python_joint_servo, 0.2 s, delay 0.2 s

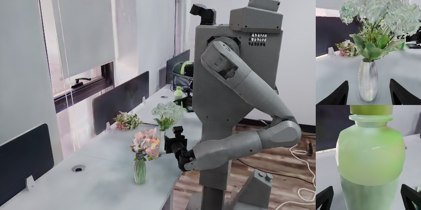R joints 43 -26 -3 119 -27 9 -36, 369 -426 107, 88 -45 -13, -45 -89 0, 89. L joints -52 0 27 -120 27 -18 78, 198 243 155, 62 -78 9, -79 -62 0, 53. Camera -207 1418 776, 35 -87 -34, -93 -37 0
right.servo_j([0.751, -0.454, -0.059, 2.075, -0.464, 0.152, -0.628])
right.gripper.move(0.089)
left.servo_j([-0.899, -0.006, 0.474, -2.098, 0.468, -0.319, 1.357])
left.gripper.move(0.053)

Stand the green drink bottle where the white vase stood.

right.servo_j([0.727, -0.446, -0.072, 2.064, -0.473, 0.133, -0.610])
right.gripper.move(0.049)
left.gripper.move(0.054)
